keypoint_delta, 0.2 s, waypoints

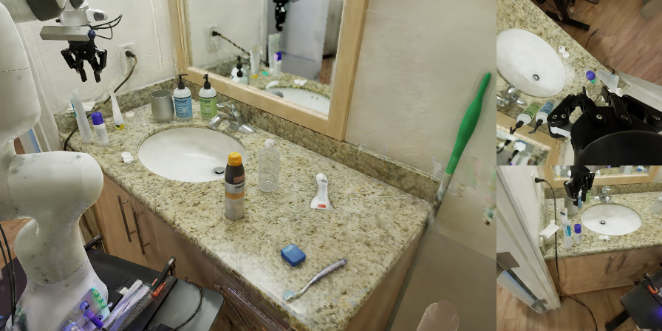R -509 407 1104, 0 100 1, -100 0 10, 44. Camera 650, 0 56 83, 100 0 0

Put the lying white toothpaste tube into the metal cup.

R539497480499500499499500498
